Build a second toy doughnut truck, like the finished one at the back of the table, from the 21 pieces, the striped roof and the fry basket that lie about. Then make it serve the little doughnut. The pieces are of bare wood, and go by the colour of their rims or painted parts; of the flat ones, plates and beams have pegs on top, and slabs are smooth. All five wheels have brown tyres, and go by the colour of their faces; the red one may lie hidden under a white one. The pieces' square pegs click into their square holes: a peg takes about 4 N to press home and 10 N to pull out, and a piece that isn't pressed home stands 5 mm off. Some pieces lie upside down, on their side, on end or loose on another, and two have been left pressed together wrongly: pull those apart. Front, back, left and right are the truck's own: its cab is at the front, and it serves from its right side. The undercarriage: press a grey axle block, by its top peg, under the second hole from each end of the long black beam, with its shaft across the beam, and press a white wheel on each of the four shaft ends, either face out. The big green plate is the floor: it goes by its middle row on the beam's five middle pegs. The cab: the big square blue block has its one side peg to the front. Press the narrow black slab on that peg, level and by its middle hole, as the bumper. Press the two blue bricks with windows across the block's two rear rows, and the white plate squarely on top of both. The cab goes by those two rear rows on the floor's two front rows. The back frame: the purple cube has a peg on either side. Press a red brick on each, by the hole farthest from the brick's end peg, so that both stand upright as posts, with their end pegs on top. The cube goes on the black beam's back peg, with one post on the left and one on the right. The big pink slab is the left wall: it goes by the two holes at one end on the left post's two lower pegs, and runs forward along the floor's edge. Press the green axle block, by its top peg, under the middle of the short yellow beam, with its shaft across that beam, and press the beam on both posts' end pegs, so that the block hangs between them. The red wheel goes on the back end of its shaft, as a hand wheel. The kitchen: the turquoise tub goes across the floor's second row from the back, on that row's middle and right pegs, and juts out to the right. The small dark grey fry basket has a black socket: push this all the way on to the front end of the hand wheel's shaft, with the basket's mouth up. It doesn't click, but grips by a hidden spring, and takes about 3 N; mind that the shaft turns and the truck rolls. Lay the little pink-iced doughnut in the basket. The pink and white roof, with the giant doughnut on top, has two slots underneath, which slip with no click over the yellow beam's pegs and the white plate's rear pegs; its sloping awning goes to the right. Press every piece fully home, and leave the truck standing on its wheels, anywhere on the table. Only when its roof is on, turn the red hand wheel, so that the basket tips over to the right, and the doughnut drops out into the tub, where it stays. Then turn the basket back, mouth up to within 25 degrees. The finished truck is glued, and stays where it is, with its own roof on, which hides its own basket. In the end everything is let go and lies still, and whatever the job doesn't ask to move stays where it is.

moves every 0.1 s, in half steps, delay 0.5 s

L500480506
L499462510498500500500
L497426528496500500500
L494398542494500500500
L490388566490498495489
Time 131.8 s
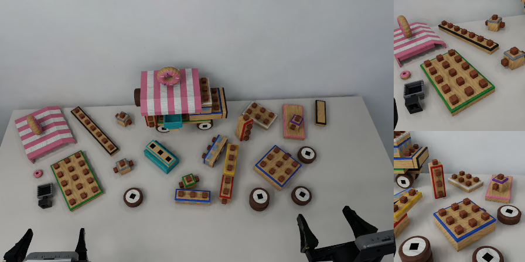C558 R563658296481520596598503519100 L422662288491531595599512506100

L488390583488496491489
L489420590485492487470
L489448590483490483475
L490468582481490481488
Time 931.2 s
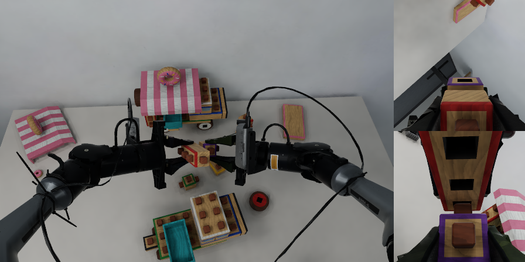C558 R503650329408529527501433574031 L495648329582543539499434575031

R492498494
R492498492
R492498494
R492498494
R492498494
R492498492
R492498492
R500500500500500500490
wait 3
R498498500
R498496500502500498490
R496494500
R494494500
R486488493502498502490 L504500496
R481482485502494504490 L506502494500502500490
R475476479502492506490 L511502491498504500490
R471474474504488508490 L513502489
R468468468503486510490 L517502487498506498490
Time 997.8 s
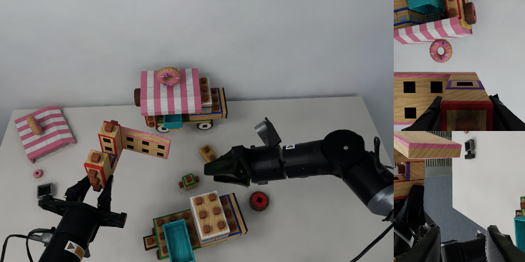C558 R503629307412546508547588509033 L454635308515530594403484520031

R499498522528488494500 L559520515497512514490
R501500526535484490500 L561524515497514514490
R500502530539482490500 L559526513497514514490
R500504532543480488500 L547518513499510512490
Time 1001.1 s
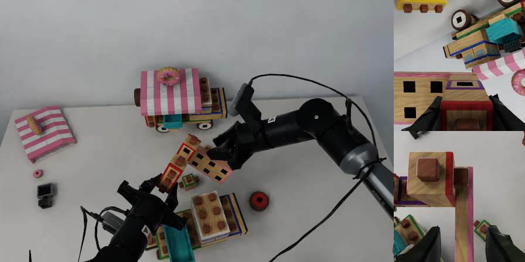C558 R505640324425565514537524590033 L482650311528547583414474544031

R491496512 L489490509506496504490
R491496510 L489490509506496502490
R491496510 L489490509506496502490
R491496510 L489490509506494502490
R491498510 L489490509506496504490
R491498510 L489490509506496504490
R491496510 L489490509506496502490
R491496510 L489490509506496502490
R491498510 L489490509506494502490
R491498510 L489490509506496504490
R491496510 L489490509506496502490
R491498510 L489490509506496502490
R489502509 L489490509506494502490
R488506507504502502500 L489490509506496502490
R481516509502504502500 L489490509506496502490
R477524509502506502500 L489490509506496502490
R469526510502506502500 L490490507506496502490
R467526512 L490490507506496502490
R473518513 L489490509506496502490
R477516513 L489490509506496502490
R477514513 L489490509506496504490
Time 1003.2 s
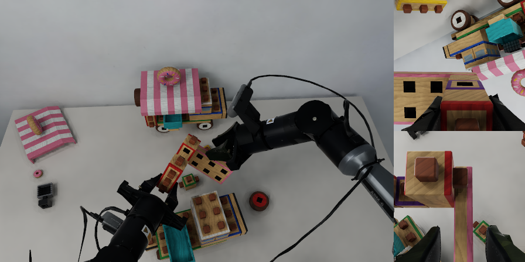C558 R504642324425565515538523590033 L482650311528547583414474544031

R477514513 L490490507506496504490
R481512511 L489490509506496502490
R481510511 L489490509506494502490
R481510511 L489490509506494502490
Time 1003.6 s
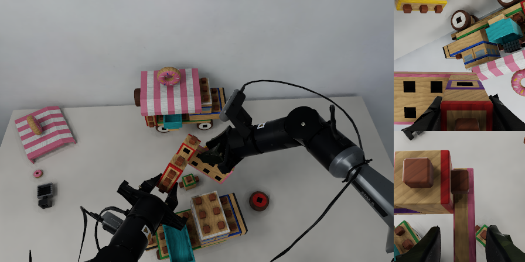C558 R501645325425565515539524589033 L482650311528547583414474544031

R481510509 L489490509506496502490
R483508509 L489490509506496502490
R485508509 L489490509506496502490
R487506509 L489490509506496502490
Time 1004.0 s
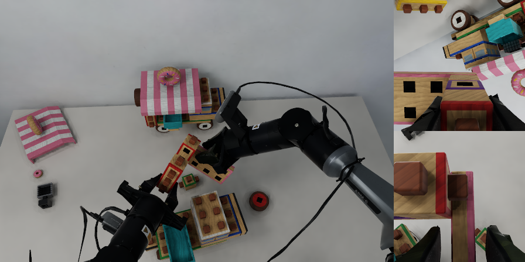C558 R499647325425565515539524589033 L482650311528547583414474544031

R489506509 L490490507506496502490
R490504507502502502467 L490490507506496502490
R490502507502502502467 L489490509506496502490
R492502508502502502482 L489490509506496502490
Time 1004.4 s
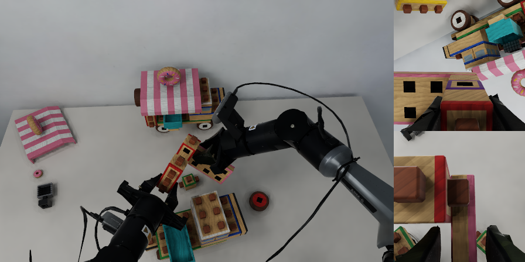C558 R498648325425565515539524589033 L482650311528547583414474544031

R492502508502502502485 L489490509506496504490
R492502508502502502485 L490490507506496502490
R492502508502502502485 L489490509506496502490
R492502508 L489490509506496502490
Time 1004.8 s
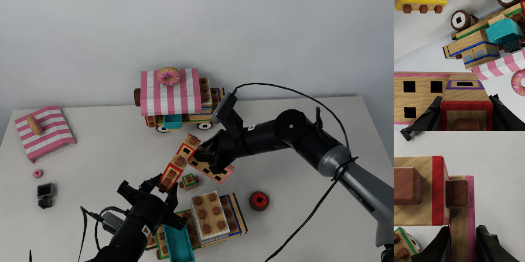C558 R497648325425565515539524589016 L482650311528547583414474544031

R492502508 L489490509506496502490
R492502508 L490490507506496502490
R494502506 L490490507506496502490
R496502506 L492490508506496502490
R496502506 L494490508506496502490
R496502504 L494490506506498502490
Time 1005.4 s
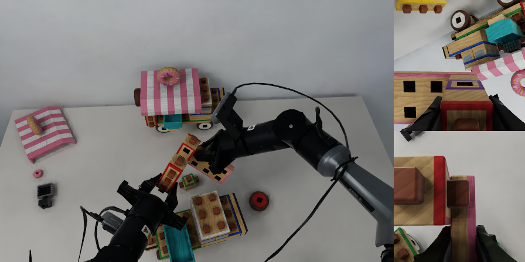C558 R497648326425564516539523589016 L482650311528547584414474544031

R498502504 L494490506506498502490
R498502504 L494490506506498502490
R498502504 L494490506506498502490
R498502504 L494490506
R498502504 L494490506
R498502504 L496490506
L496492504
L498494504
L498494502
R502504502 L498494502
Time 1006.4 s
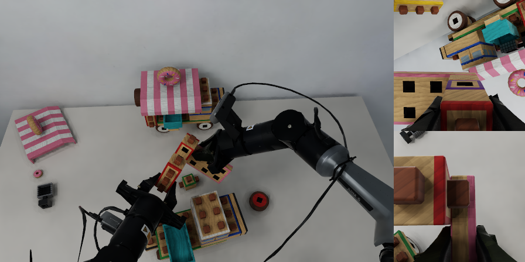C558 R496648326424563516539523589016 L481650312526547584414472542031

L500494502
L500492502
L500492502
L500492502
L500492502
L500492502
L500494502
L500494502
L500494502502500500515
L500494502502500500515
L500494502502500500513
R500490496 L498504500
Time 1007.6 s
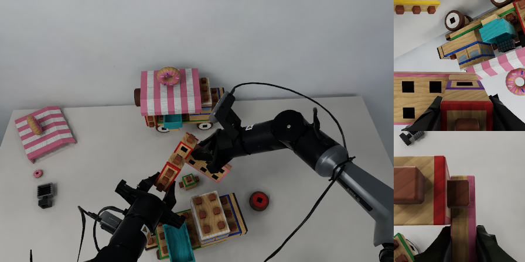C558 R496648326424563517539523589016 L480650312526547585414472542031

R498478496 L494508498
R498480496 L494508498
R498480496 L494508498
R498480496 L494510500
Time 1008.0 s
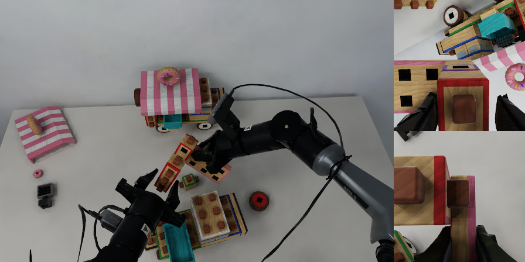C558 R496652327426565515539524589016 L481648313526544586414471542045

R498480496 L494510500
R498478496 L494508498
R498482496 L494510498
R498486498 L488506495498496502500
R498490498 L482504491500494504500
R496490498 L481498479498496504500
R496490498 L480496469
R498492498 L482500467
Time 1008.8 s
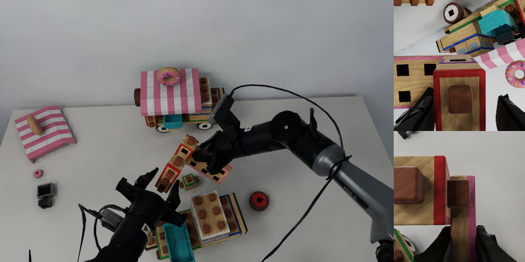C558 R496650326426565516539523589016 L481648313526544586414471542045

R498490498 L482504471
R498492500 L483508477496498504500
R498490498 L485512483498498504500
R498490498 L481496479498498502500
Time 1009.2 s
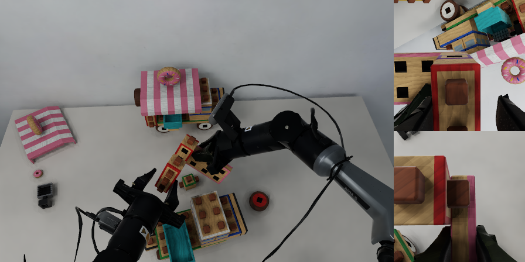C558 R496650326426565516539523589016 L480645310526543587413471540045

R498492498 L477478473500498498500
R498490500 L464464462498498494500
R498490498 L456454456498500492500
R498490498 L452450453497500490500
